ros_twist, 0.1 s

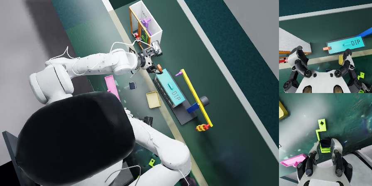R 199 27 36, 20 -10 -97, -56 -83 -3, 34. L 457 250 206, 79 -11 -60, -14 -99 0, 120. Camera 187 -75 1213, 10 21 -97, 90 -45 0

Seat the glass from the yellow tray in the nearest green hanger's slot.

right_twist: {linear: {x: -0.015, y: 0.008, z: -0.012}, angular: {x: 0.00, y: 0.00, z: 0.00}}
right_gripper: {position: 0.027}
left_twist: {linear: {x: 0.000, y: 0.000, z: 0.000}, angular: {x: 0.00, y: 0.00, z: 0.00}}
left_gripper: {position: 0.120}
